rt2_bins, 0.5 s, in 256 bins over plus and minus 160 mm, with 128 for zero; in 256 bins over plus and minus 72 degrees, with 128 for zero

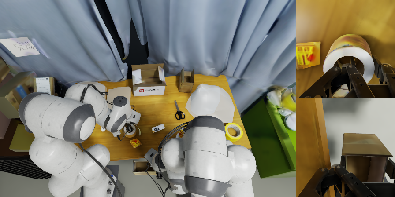R 77 -27 -29, 9 2 -100, -100 -2 -9, 67. L 308 164 36, 0 -1 -100, 88 47 0, 33. Camera -120 28 1127, 51 0 -86, 1 -100 0

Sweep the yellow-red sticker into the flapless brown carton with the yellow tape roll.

0 128 128 128 128 128 128 62 116 121 129 129 128 128 179
